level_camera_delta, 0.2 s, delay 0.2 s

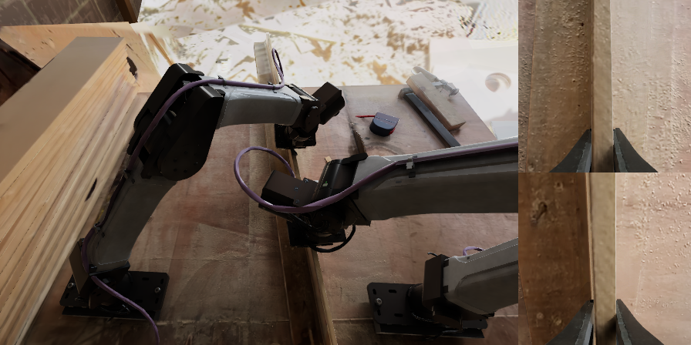R 99 510 203, 4 97 22, 100 -6 7, 12. L 77 511 485, -6 83 56, 100 2 8, 11. Camera 571, -2 81 59, 100 2 0

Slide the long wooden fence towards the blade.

R518490498503507501488 L539494496501508496489
